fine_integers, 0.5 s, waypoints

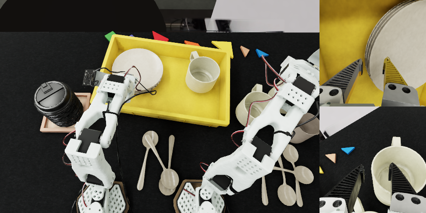R 262 -349 180, 67 -54 -51, -64 -77 -2, 23. L 279 61 58, 38 -7 -92, 91 -18 38, 22. Camera -14 -1 559, 42 -3 -91, -1 -100 3
26189,-34929,18047,23299,-8566,13335,2341,27917,6134,5847,21765,17898,3658,2202

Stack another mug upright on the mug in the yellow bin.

22624,-42583,16277,21460,-10476,12807,2404,27913,6135,5833,21774,17904,3648,2182
